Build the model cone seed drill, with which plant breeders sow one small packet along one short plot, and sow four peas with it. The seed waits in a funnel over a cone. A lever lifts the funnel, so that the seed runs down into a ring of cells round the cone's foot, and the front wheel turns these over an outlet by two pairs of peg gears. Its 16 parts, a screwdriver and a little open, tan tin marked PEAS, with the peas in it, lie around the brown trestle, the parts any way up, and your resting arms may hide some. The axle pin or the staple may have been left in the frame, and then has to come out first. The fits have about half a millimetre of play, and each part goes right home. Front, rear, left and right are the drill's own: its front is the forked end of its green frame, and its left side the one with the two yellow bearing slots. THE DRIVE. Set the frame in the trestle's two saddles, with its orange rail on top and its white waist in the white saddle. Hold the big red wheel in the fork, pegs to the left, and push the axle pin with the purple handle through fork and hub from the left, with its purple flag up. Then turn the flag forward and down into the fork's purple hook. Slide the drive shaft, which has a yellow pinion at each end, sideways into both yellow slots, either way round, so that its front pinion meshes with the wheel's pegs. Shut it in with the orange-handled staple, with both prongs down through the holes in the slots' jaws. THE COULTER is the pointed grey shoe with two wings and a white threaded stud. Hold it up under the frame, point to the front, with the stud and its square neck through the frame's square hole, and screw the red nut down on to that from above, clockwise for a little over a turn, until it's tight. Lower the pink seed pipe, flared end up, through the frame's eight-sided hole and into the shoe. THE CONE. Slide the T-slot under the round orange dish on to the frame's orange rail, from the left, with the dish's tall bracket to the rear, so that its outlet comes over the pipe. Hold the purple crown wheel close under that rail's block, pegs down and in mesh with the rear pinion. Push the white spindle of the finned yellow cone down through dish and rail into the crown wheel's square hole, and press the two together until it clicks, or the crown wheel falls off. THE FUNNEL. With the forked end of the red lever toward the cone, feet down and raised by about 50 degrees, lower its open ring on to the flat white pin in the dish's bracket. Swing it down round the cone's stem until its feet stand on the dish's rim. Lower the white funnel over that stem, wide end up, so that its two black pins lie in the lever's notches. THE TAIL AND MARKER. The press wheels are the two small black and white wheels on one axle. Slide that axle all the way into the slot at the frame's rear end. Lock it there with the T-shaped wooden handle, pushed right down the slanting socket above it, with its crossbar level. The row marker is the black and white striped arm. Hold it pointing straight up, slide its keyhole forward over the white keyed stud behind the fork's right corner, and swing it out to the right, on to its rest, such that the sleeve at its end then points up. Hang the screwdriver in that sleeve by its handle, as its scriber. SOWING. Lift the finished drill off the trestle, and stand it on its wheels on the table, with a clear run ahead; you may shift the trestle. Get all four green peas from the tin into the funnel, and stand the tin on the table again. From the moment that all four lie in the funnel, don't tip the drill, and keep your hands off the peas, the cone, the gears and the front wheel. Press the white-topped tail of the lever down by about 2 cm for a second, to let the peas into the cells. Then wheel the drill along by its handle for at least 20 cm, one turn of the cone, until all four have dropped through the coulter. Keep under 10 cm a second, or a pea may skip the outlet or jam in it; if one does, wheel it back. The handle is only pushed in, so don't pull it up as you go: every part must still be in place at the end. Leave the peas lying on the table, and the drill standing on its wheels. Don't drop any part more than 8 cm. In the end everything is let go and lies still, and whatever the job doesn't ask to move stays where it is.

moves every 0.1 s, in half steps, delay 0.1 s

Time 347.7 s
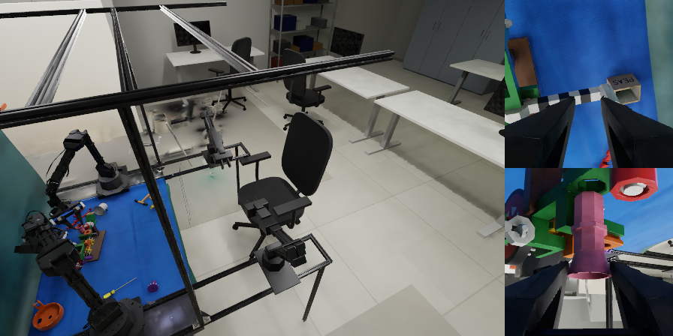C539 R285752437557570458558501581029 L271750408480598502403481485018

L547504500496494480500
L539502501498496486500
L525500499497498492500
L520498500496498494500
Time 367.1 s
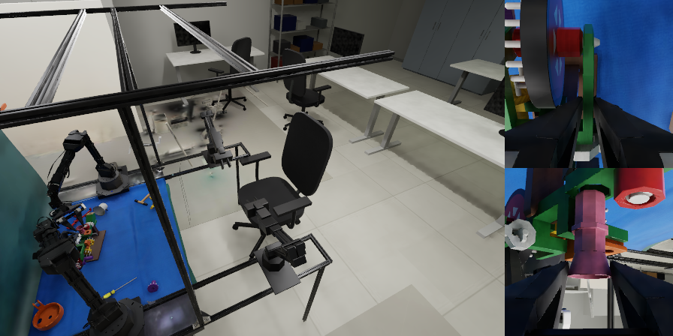C539 R286753435558568455559503581029 L284763410499600502402499478007

R494538508507500503490
R497534512509500504490
R497530512509500504490
R497524512509500504490
R497516512509500504490
R497512512509498504490
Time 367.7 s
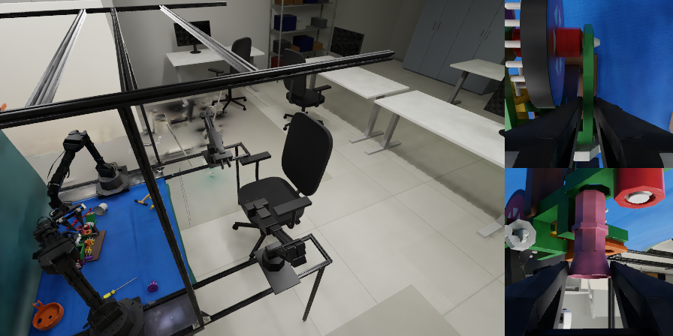C539 R286753435558569456559503581029 L284763410499600502402499478007

R496506514507498503490
R495502511505498503490
R497494507
R496486505
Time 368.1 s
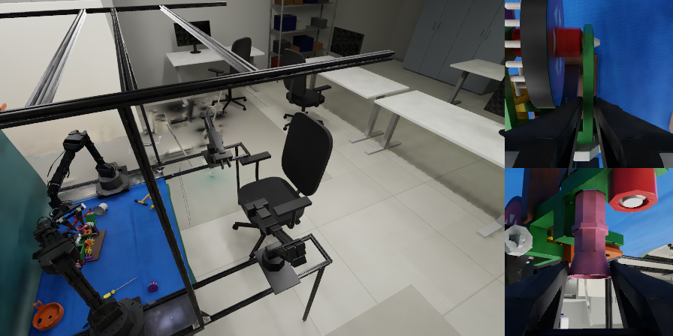C539 R286754436557571458558501581029 L284763410499600502402499478007

R495484502
R495484502
R494486499
R494488499
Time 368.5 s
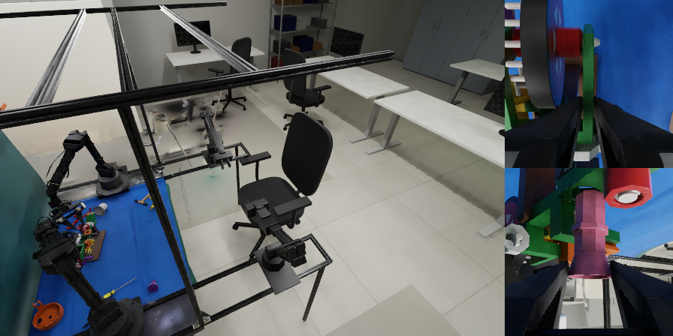C539 R286753437558571460557499582029 L284763410499600502402499478007

R494488499
R494490499
R494490499
R494488499
R496492500
R497496501
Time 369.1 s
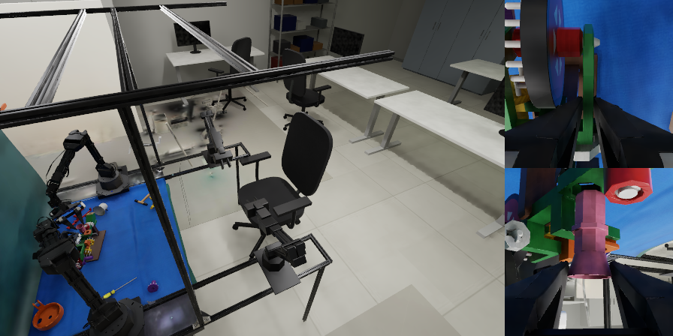C539 R286752437557571459558500582029 L284763410499600502402499478007

hold
hold
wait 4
R498502499496500498490
R495502497493500497490
